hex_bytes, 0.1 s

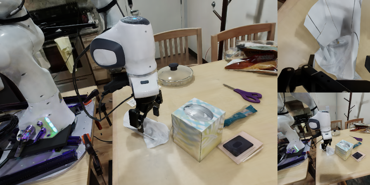R -32 412 440, -3 100 1, 62 1 78, 88. Camera 478, -9 53 84, 99 17 0

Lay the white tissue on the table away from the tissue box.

7FF7FD81F800800800003
